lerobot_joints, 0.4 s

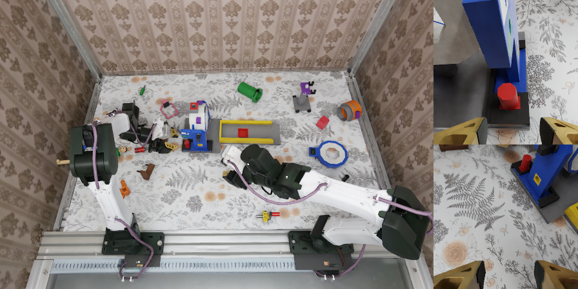R joints 57 68 42 -14 3 -6, 202 -18 151, 46 60 -65, 84 -53 11, 36. L joints 5 113 69 -44 60 97, 352 184 68, 5 -87 -50, -99 0 -12, 38. Camera -158 1 948, 49 3 -87, 0 -100 -3
{"right_j1.pos": 56.6, "right_j2.pos": 68.1, "right_j3.pos": 42.3, "right_j4.pos": -14.5, "right_j5.pos": 2.9, "right_j6.pos": -6.1, "right_grip.pos": 38, "left_j1.pos": 4.8, "left_j2.pos": 113.2, "left_j3.pos": 68.6, "left_j4.pos": -44.0, "left_j5.pos": 60.0, "left_j6.pos": 96.7, "left_grip.pos": 41}

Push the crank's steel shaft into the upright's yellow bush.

{"right_j1.pos": 54.3, "right_j2.pos": 61.6, "right_j3.pos": 46.4, "right_j4.pos": -39.6, "right_j5.pos": -3.4, "right_j6.pos": -16.0, "right_grip.pos": 39, "left_j1.pos": 4.8, "left_j2.pos": 113.2, "left_j3.pos": 68.6, "left_j4.pos": -44.0, "left_j5.pos": 60.0, "left_j6.pos": 96.7, "left_grip.pos": 41}
